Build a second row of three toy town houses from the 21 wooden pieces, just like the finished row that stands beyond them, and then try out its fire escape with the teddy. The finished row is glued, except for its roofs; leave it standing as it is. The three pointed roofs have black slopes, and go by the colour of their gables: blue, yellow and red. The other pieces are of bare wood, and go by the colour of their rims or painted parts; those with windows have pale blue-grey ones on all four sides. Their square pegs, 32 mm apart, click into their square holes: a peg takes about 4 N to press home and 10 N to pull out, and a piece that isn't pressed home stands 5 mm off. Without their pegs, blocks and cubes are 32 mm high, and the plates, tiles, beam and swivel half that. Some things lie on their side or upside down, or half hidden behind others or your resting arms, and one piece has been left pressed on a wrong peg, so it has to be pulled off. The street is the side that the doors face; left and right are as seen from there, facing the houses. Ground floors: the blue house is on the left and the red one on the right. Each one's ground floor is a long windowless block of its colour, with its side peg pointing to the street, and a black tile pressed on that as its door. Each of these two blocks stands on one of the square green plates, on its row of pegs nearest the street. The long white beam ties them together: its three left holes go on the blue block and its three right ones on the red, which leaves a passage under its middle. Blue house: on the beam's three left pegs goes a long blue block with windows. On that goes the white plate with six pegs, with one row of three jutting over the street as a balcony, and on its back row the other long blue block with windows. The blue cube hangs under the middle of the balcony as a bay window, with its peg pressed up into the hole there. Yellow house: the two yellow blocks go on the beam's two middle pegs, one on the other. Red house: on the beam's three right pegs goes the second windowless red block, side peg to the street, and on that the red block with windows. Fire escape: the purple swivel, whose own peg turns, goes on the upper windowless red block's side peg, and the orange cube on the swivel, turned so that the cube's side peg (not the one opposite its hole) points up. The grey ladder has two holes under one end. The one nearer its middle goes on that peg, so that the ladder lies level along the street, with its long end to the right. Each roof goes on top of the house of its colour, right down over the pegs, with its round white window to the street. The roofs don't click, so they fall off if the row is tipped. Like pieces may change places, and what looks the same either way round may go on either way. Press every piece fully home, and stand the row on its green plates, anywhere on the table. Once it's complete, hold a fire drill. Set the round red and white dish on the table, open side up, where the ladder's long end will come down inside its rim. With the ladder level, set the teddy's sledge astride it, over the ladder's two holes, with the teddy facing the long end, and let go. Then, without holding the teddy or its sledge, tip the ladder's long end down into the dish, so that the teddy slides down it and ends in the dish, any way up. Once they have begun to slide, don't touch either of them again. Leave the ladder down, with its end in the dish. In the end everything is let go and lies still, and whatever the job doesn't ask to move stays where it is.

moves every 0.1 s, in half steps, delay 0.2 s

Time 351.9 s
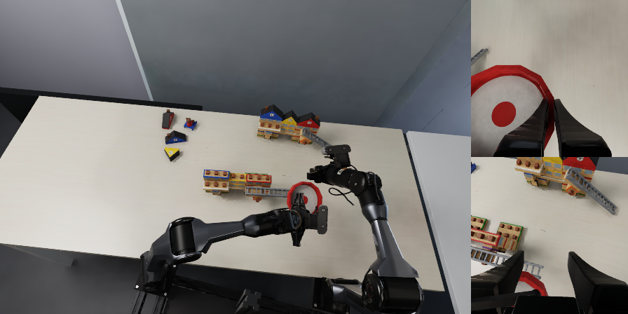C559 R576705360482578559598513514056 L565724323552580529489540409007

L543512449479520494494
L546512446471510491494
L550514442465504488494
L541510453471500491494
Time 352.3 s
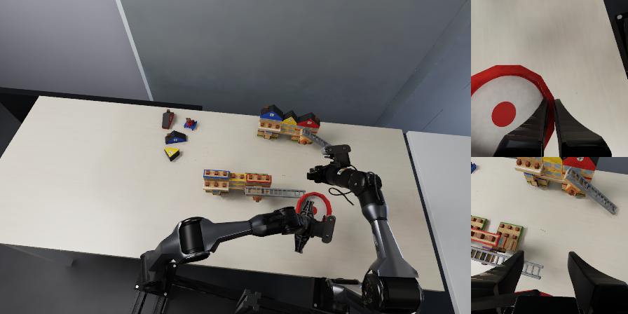C559 R576705360482578559598513514056 L571728315553583514473532409007

L542526460469494492494
L546540465468490494494
L538538474472490495494
L536546498479484494494
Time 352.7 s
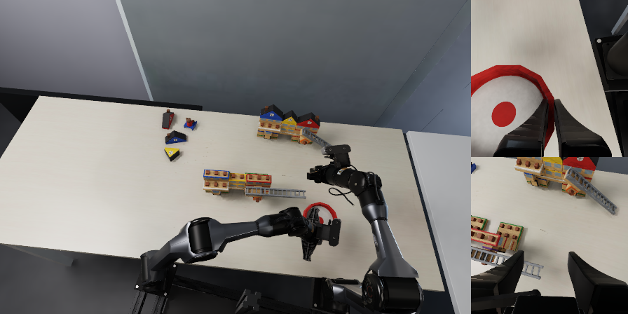C559 R576705360482578559598513514056 L577733308556583500475516405007

L533548522485480495494
L537556539486474493494
L526538533490480495494
L524530551496478493494
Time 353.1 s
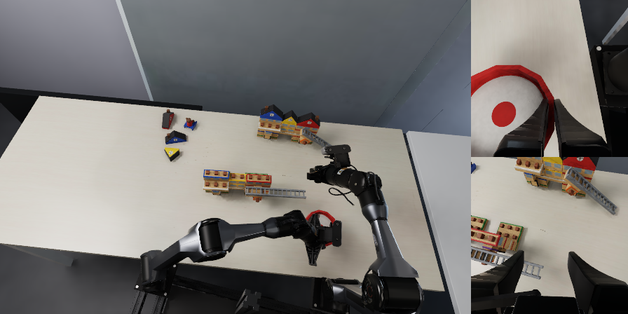C559 R576705360482578559598513514056 L582744307556583494484503401007

L526522565499478490494
L532524581502474487494
L524518567503478492494
L523516571505478490494
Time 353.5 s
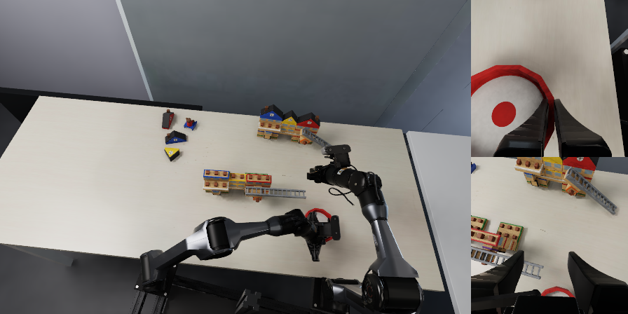C559 R576705360482578559598513514056 L585751313557582497493501400007

L524512575508478488494
L523508586508472488494
L520508592506468489494
L510504584499460493494
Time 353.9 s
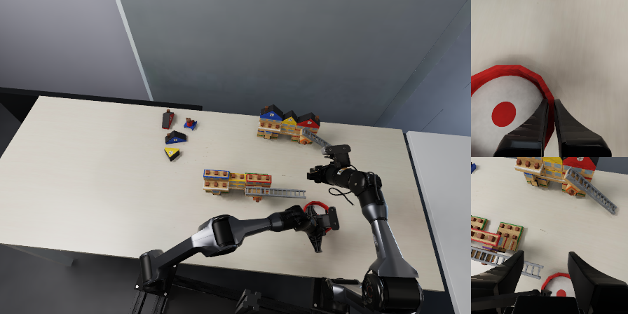C559 R576705360482578559598513514056 L589756324560580506507502400007

L502500575492456494494
L494496559489452496494
L484494546486452499494
L479492537487452503494
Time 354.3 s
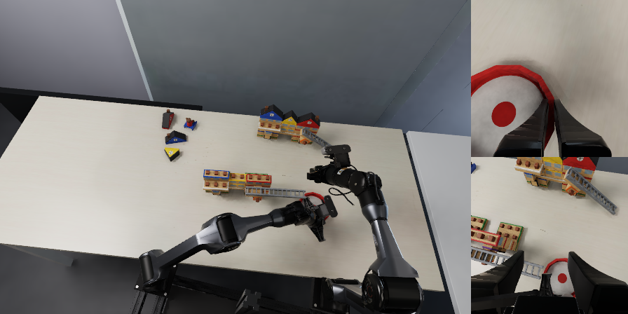C559 R576705360482578559598513514056 L590758334559579515526499403007

L477492531488454505494
L477494528493458507494
L477498526495462507494
L482500524502466506494
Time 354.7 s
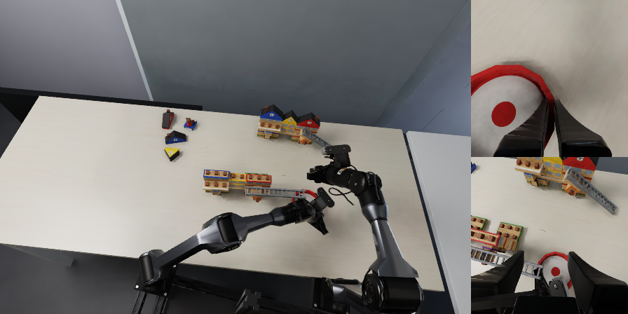C559 R576705360482578559598513514056 L587758339552582524551493414007

L484502522508470506494
L487504519511476506494
L495504518514474504494
L500504521517472498494
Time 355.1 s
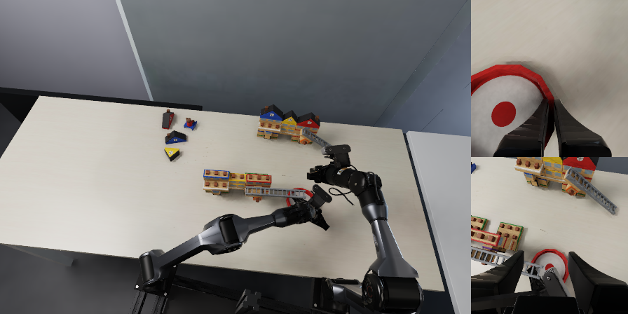C559 R576705360482578559598513514056 L584758343543583534567496426007

L503502519519472497494
L502498514513482497494
L501496510509490498494
L499494508506496500494
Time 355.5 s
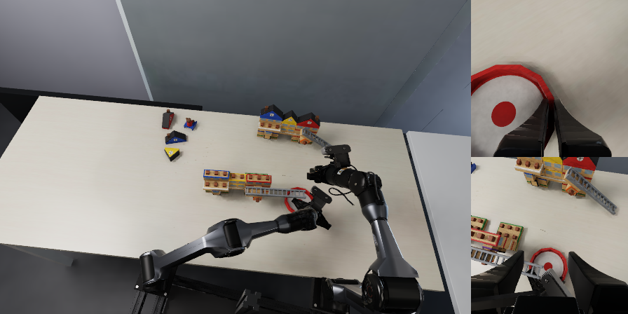C559 R576705360482578559598513514056 L584760345538580546576500435007

L500494506
L498494507
L498494507
L500494506
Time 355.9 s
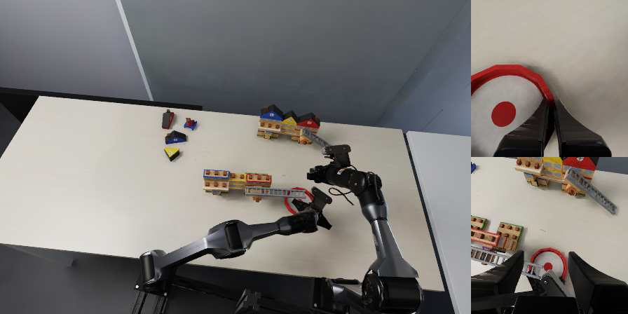C559 R576705360482578559598513514056 L584760345538580547577501436007

L500494503
L501496501
hold
hold
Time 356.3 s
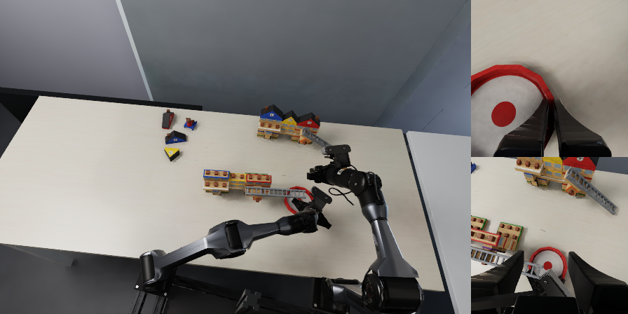C559 R576705360482578559598513514056 L584759346537579548577502437007

L510498499506492492494
L519498497512484487494
L522498494515482484494
L520504490512488487494
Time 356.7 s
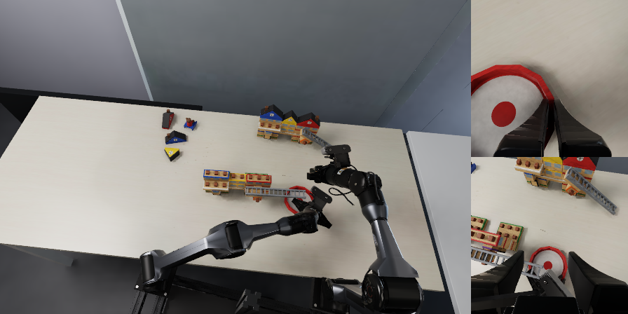C559 R576705360482578559598513514056 L585759347537577552580502440007

L513508491506494492494
L510510494502498493494
L510512494502500493494
L509510495502500493494
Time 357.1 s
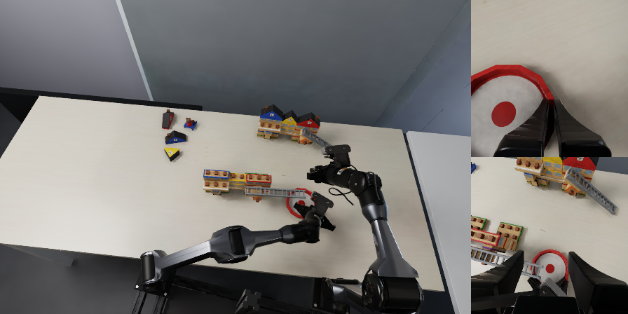C559 R576705360482578559598513514056 L587760345537572559584501445007

L507510493
L505508493
L503506495
L503506495
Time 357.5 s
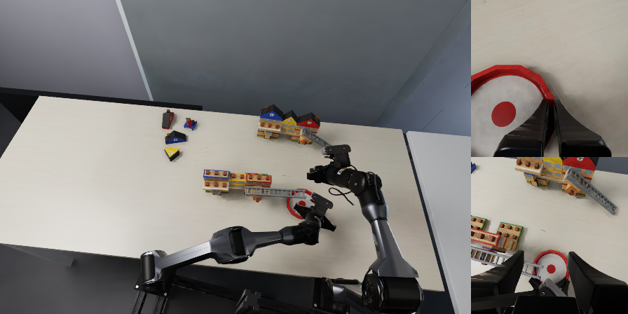C559 R576705360482578559598513514056 L588761345539570560584499446007

L503506495
L502504496
L501504499
hold
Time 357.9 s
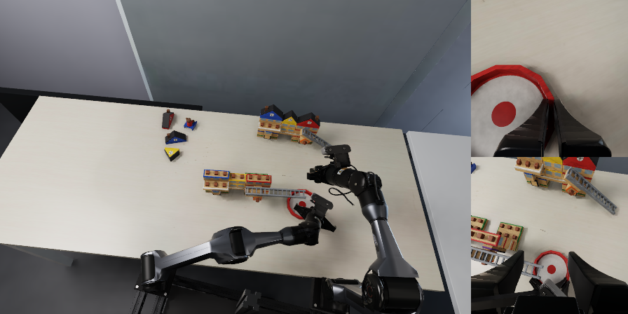C559 R576705360482578559598513514056 L588761345539570559584499446007

hold
L500500500500500500525
L500500500500500500525
L499490490499500501518
L496480480
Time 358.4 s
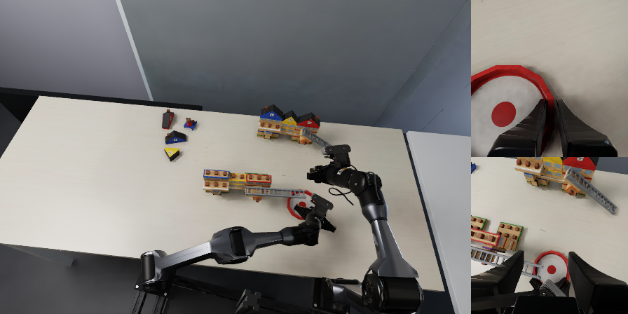C559 R576705360482578559598513514056 L588761345540570559584499445021

L492464467
L487448458
L468428446500502503500
L451418439498504507500
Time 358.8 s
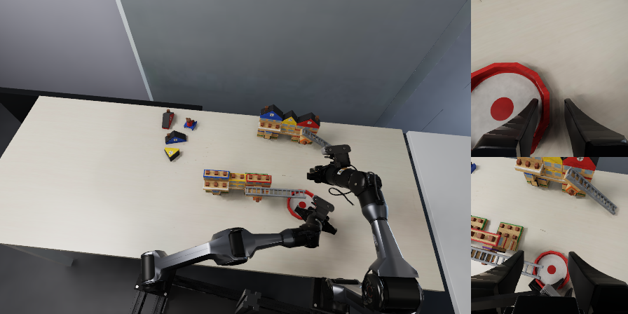C559 R576705360482578559598513514056 L588759341540570559583500444031

L429408440497508508500
L416404444497508508500
L399408456497508508500
L393414464495508507500
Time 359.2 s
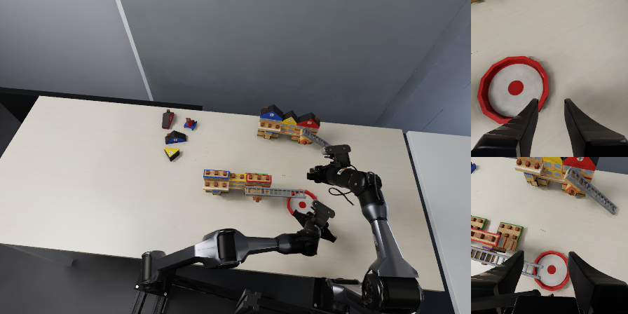C559 R576705360482578559598513514056 L578744331540572556580502440031

L399432477495506507500
L410444486494504505500
L415454492494502502500
L442470495
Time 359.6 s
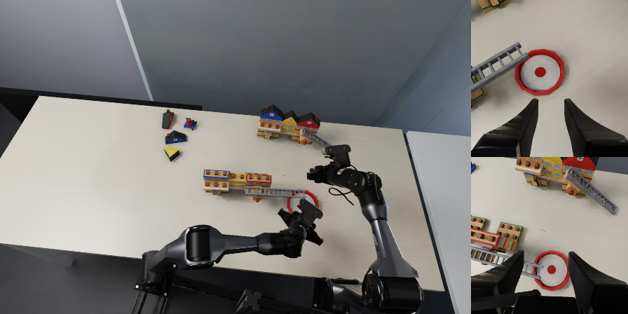C559 R576705360482578559598513514056 L562731326539574554577505437031

L442472504
L434472510496498501500
L418468513
L440474510
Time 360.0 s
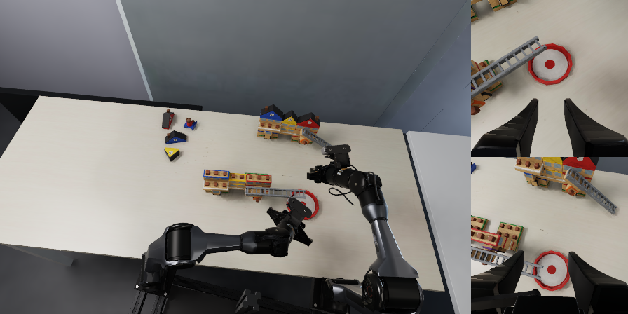C559 R576705360482578559598513514056 L552726325540575552577504436031

L438476515494498500540
L431478518494496500540
L418474522494494500540
L440480516496494498533
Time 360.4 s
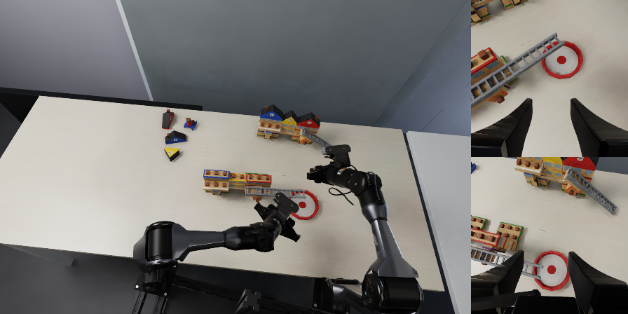C559 R576705360482578559598513514056 L542722327539576551577504436065

L439482519497494497520
L432484523497492497507
L419480529497490497500
L439484522496492498500
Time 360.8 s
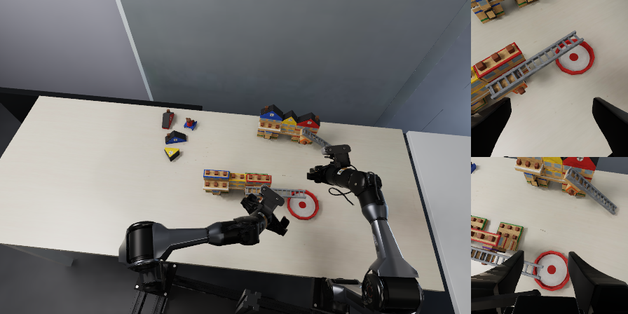C559 R576705360482578559598513514056 L531719331538576552579502439097

L439486522497490497500
L433488527497488497500
L420486533497486497500
L440488523497488497500
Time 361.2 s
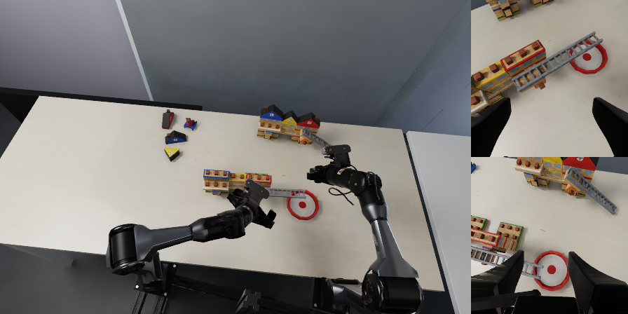C559 R576705360482578559598513514056 L522716334537576554581501442097

L442490525497488497500
L434492531497484497500
L421492538497480497500
L440494526497486497500
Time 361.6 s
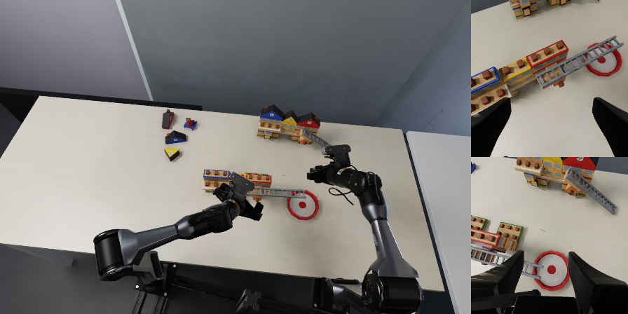C559 R576705360482578559598513514056 L510714340534575556586500449097

L442494528499484496500
L438496533499482496500
L427494541500478497500
L446496529499484499500
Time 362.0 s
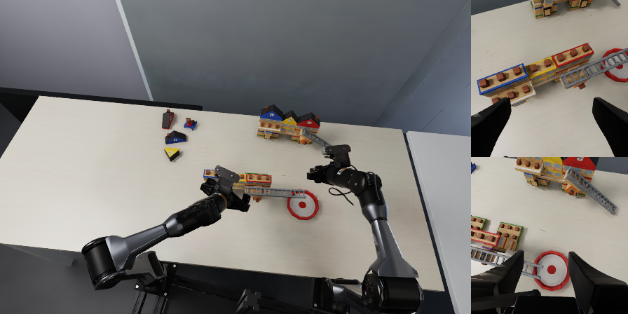C559 R576705360482578559598513514056 L501713345530575559590499456097

L444498531499482499500
L438500536499478499500
L426500544497474497500
L446500532497482497500
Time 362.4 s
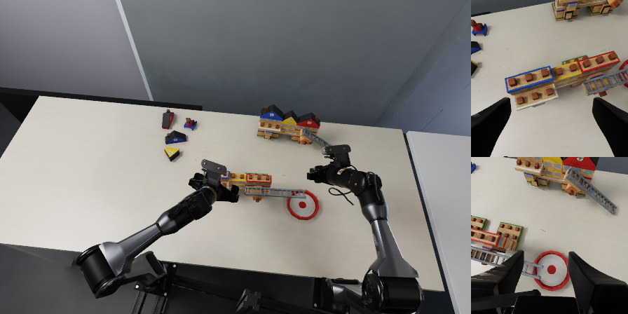C559 R576705360482578559598513514056 L491712351523575563594499466097

L448500532497482497500
L444502539496478498500
L430504548497474500500
L450504537497480500500
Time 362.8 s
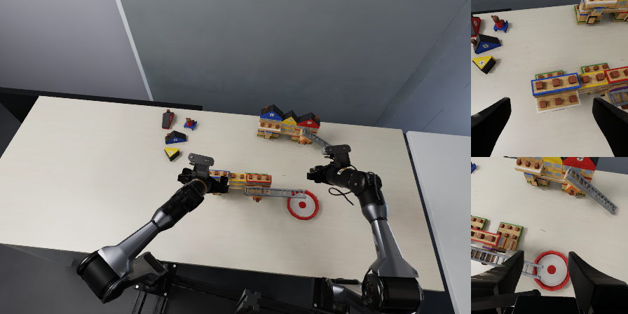C559 R576705360482578559598513514056 L480712358514575565598499480097

L454506541496482498500
L449506548496480498500
L438508557494476500500
L456506541496482498500
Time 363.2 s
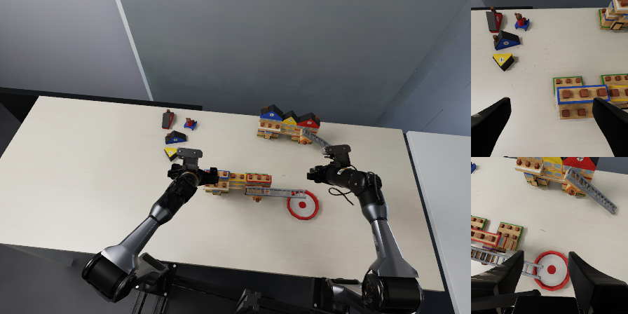C559 R576705360482578559598513514056 L471713364507576565600500490097

L458508543496484498500
L453510550495484497500
L442512562493480498500
L458510546495486497500
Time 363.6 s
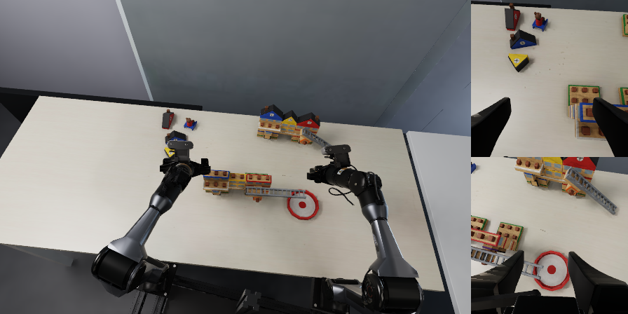C559 R576705360482578559598513514056 L462715373498578563600501502097

L459512547495486497500
L456516553495486497500
L448520565495484497500
L462514547497488497500
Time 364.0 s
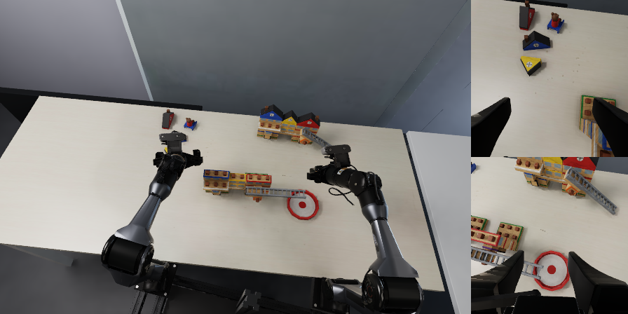C559 R576705360482578559598513514056 L454717381493580560599501511097

L464518550497490497500
L462520557496492496500
L455526569496490496500
L467520550496492496500
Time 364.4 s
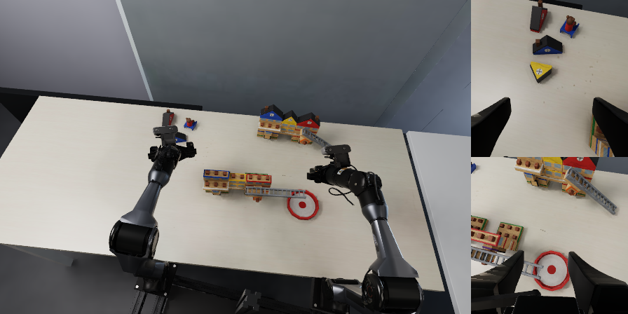C559 R576705360482578559598513514056 L448720388489581558599502516097

L471524552496494496500
L471528558496494496500
L465536569496494496500
L474528549499494496500
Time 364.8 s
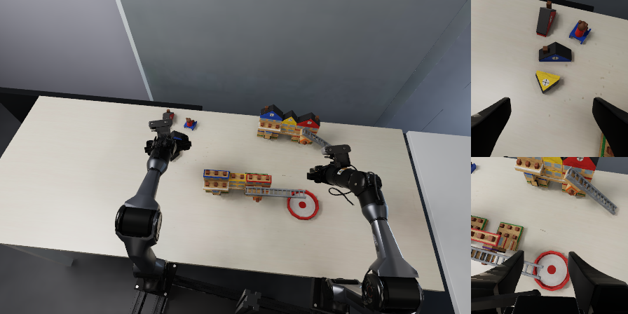C559 R576705360482578559598513514056 L441725398487583555598501520097

L481530551499496496500
L485534559499498496500
L482544570498498494500
L486534550
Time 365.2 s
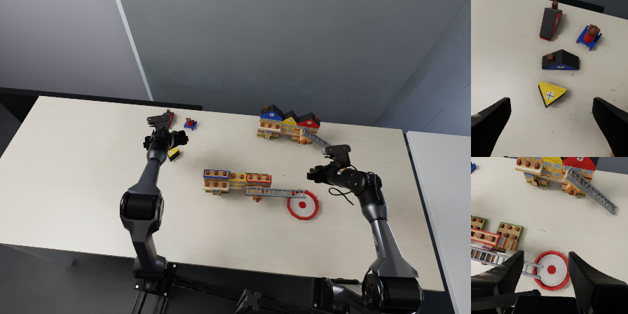C559 R576705360482578559598513514056 L438731406487584553598501522097

L493538549499500496500
L498540552499502496500
L501546558
L500538548
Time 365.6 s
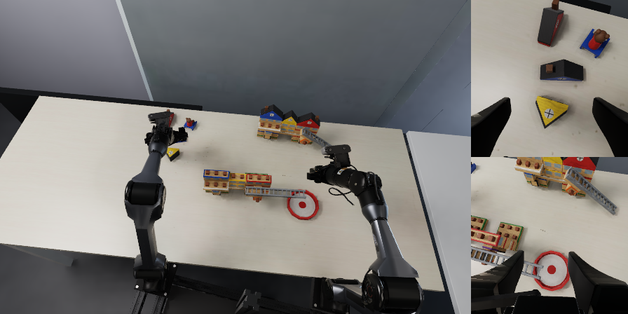C559 R576705360482578559598513514056 L436738414488585551598501522097

L502532538499500496500
L507526532
L510522529500502497500
L510520523
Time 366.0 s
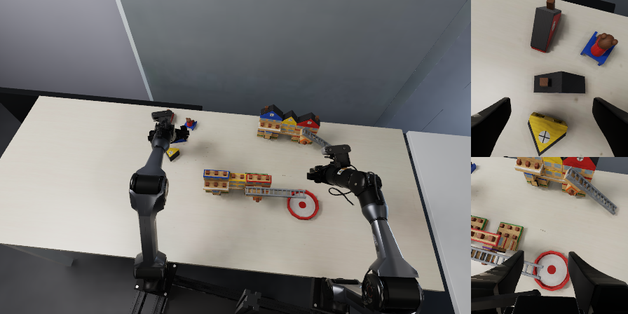C559 R576705360482578559598513514056 L436746422489586550598501521097

L512514519
L512512513
L512510513500502497500
L510510515
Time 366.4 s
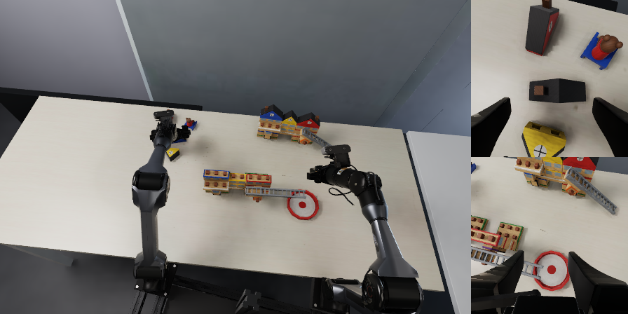C559 R576705360482578559598513514056 L437749425489586550598501520097

L510510515
L511510512
L509506510
L507500507
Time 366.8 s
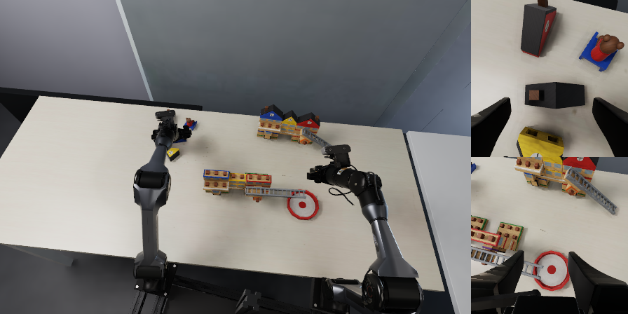C559 R576705360482578559598513514056 L438752426489586549598501519097

L505498506
L505496506
L505496506
L505496503
L504498502
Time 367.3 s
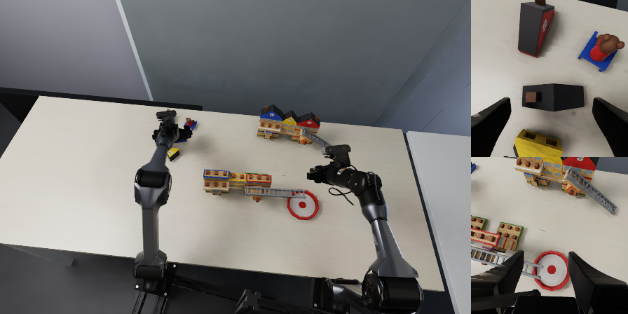C559 R576705360482578559598513514056 L438752427489586549598501519097

L504500502
hold
hold
hold
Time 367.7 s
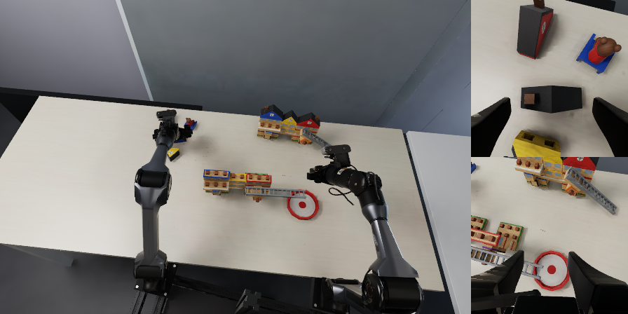C559 R576705360482578559598513514056 L439752428490586550598500519097

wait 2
L500518503
L498532507
L498538510
L498536510501502499500
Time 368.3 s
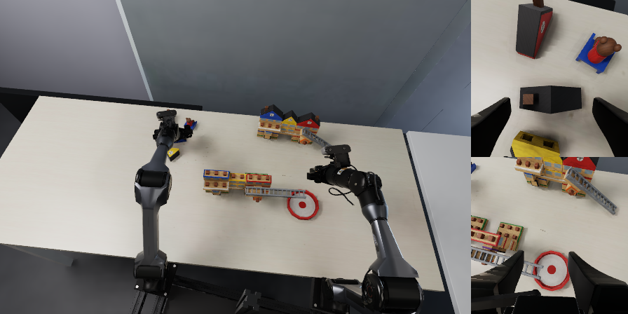C559 R576705360482578559598513514056 L439753428490586550598500519097

L498526510
L498520507
L496520504
L496520504
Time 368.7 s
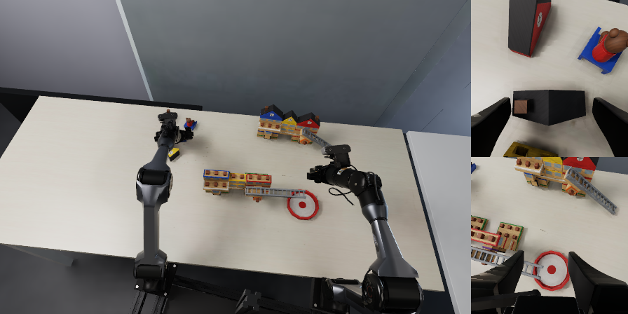C559 R576705360482578559598513514056 L439758429491586550598499519097

L496520504
L496524504
L494524502
L494522500
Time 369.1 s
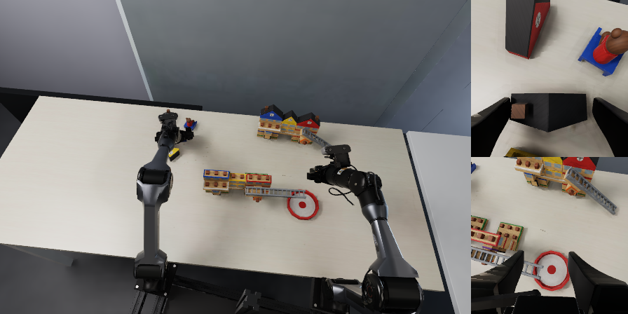C559 R576705360482578559598513514056 L439759431492585551598499518097

L495522497
L495522494
L495522494
L495522494
L495520494
L498518494
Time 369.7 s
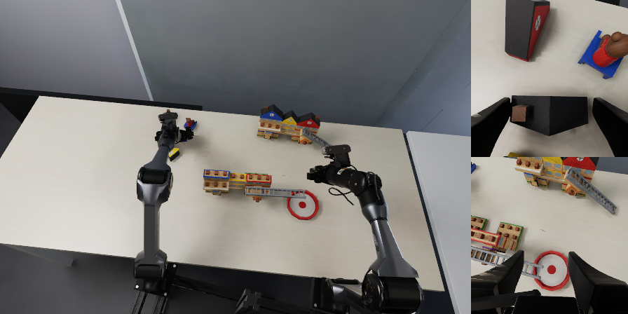C559 R576705360482578559598513514056 L439760431492585552598499518098

L499508496
L500492500
L500492500
L500494500
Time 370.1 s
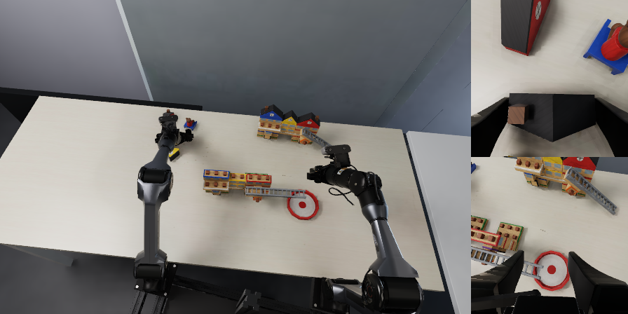C559 R576705360482578559598513514056 L439763430491586550598499518098

L500494500
L500494500
L500494500
L500494500
L500494500
L500494500
L500496500
L500496500
L500496503
L500496503
L500496503
L501494504499502501500
L501494504499504501500
L501494504
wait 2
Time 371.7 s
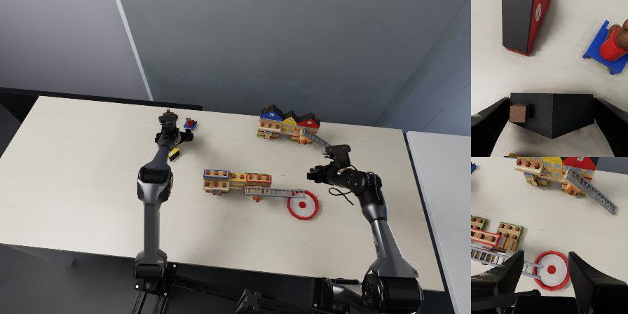C559 R576705360482578559598513514056 L439762430491586550598500517098

hold
hold
hold
L499504501500500500486
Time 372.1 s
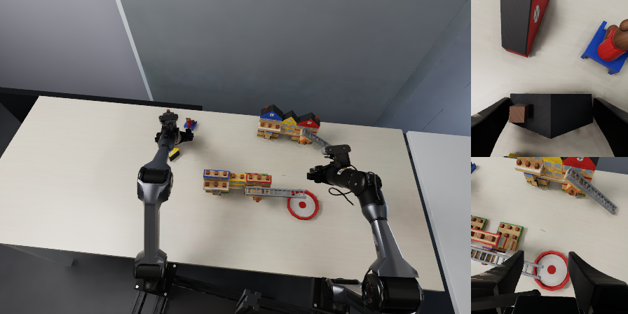C559 R576705360482578559598513514056 L439762431492586550599500517098

L499506499500500500486
L499506499500500500490
L499506499500500500490
L503474492500500500490
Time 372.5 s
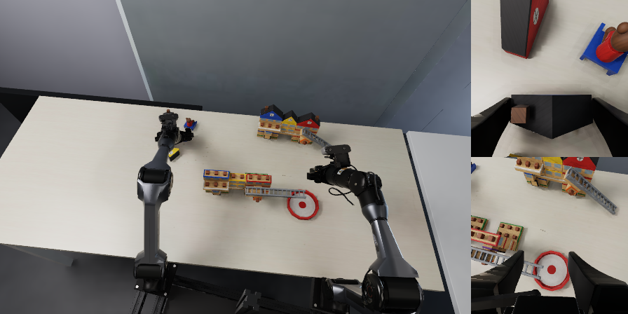C559 R576705360482578559598513514056 L439761431492586550599500516094

L508442485503500500490
L526416463
L543394449
L561392433506502498490
L570398422
L573408417503504500490
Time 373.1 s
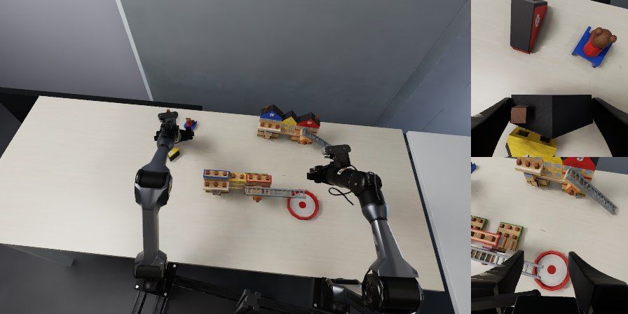C559 R576705360482578559598513514056 L443749423493586550599499517094

L573414414
L563426420504504502490
L555438427504504502490
L548446434504506502490
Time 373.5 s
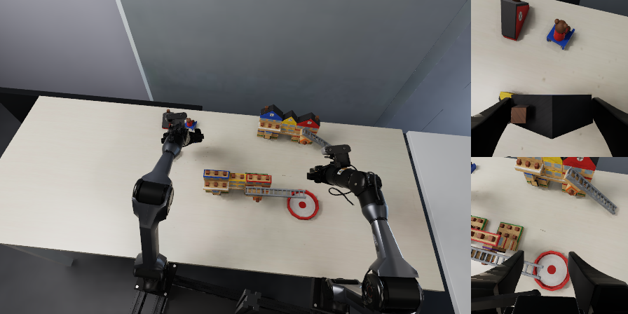C559 R576705360482578559598513514056 L456736410495586551599498514094

L549450435503506500490
L549450435503506500490
L549450435504506502490
L549452432506506500490
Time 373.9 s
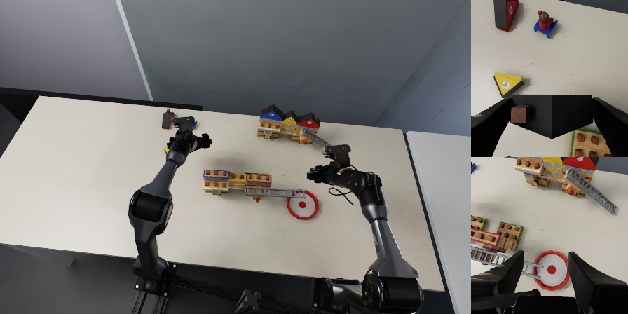C559 R576705360482578559598513514056 L464729400497586551599497511094

L549456432506508500490
L549458432506508500490
L549462432506510500490
L550464429503510500490
